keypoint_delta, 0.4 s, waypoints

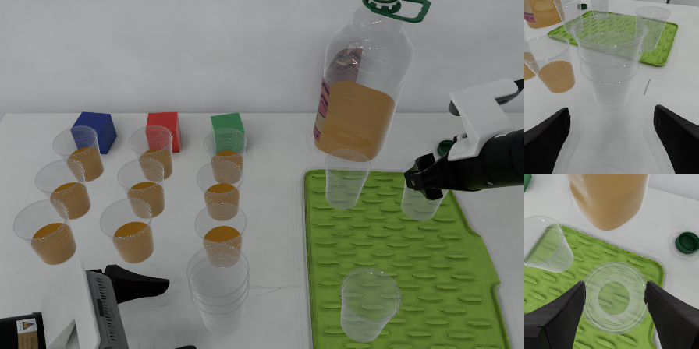R 234 423 421, -23 76 61, 94 0 35, 58. L -104 460 227, 80 44 40, 44 1 -90, 82. Camera 511, 0 71 70, 100 0 0

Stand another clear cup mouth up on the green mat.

R500503500502500498494502495 L500500500502500496498500504
